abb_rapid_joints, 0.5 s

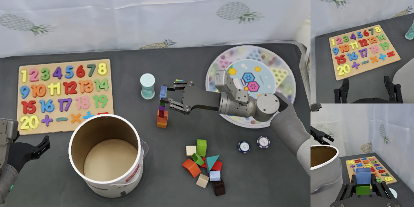R joints 58 31 -92 -49 78 -33 52, 537 -29 224, 26 96 -1, 96 -26 3, 28. L joints 9 26 -18 -115 -10 56 -32, 463 329 195, 77 -21 -61, -26 -96 0, 72. Camera 135 41 1149, 38 -4 -92, -10 -100 0
T_ROB_R: MoveAbsJ [57.6,30.9,-91.8,-48.6,78.3,-32.9,52.1], vmax, fine, tool0;
T_ROB_R: g_MoveTo 28.3;
T_ROB_L: MoveAbsJ [8.9,26.0,-18.3,-115.2,-10.1,56.2,-32.5], vmax, fine, tool0;
T_ROB_L: g_MoveTo 72.4;

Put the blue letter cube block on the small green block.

T_ROB_R: MoveAbsJ [57.2,30.4,-91.8,-47.9,78.3,-33.3,52.4], vmax, fine, tool0;
T_ROB_R: g_MoveTo 44.2;
